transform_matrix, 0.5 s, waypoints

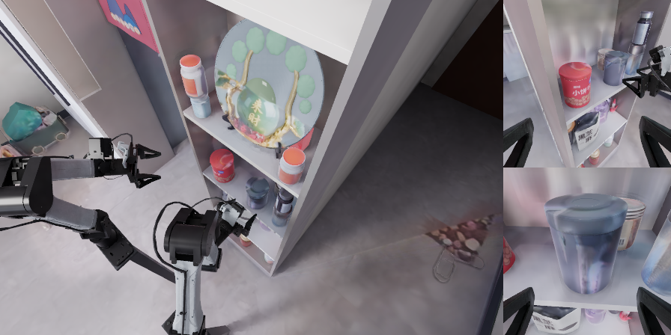R 388 -47 63, 96 6 -26, 7 -100 0, 97. L 274 260 186, 77 -60 -19, -61 -79 1, 98. Camera 138 -305 921, 40 35 -85, 66 -75 0
right matrix: 0.256 0.065 0.965 0.388 0.019 -0.998 0.062 -0.047 0.967 0.003 -0.256 0.063; gripper: 0.097
left matrix: 0.157 -0.614 0.774 0.274 -0.111 -0.789 -0.604 0.260 0.981 0.009 -0.192 0.186; gripper: 0.098

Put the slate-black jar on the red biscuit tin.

right matrix: 0.275 0.068 0.959 0.468 0.024 -0.998 0.064 -0.043 0.961 0.005 -0.276 0.057
left matrix: 0.157 -0.614 0.774 0.274 -0.112 -0.790 -0.603 0.260 0.981 0.008 -0.192 0.186
